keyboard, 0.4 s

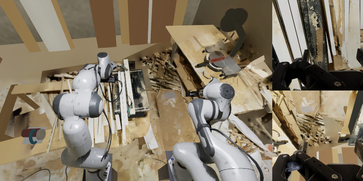R 382 830 507, -2 87 49, -100 1 -5, 88. L -224 1052 757, -1 100 4, -100 -1 2, 88. Camera 1461, 0 84 54, 100 0 0

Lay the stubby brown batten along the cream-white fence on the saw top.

L> d17 f42 w9 k2 l1
